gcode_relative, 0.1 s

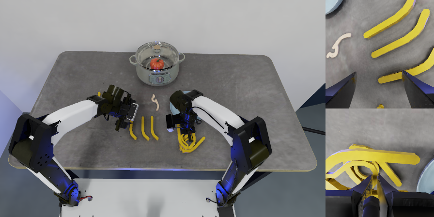R 258 -159 83, 0 -4 -100, 100 7 0, 5. L 340 85 85, 30 -42 -86, -84 31 -45, 57. Camera -151 -42 852, 57 -1 -82, 0 -100 2

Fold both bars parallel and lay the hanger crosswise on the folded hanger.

T1 G91 G1 X0.1 Y-6.5 Z-6.0 A-0.1 B0.3 C9.9 S0.0
T2 G91 G1 X18.5 Y14.0 Z-4.3 A5.4 B1.3 C-8.2 S41.8
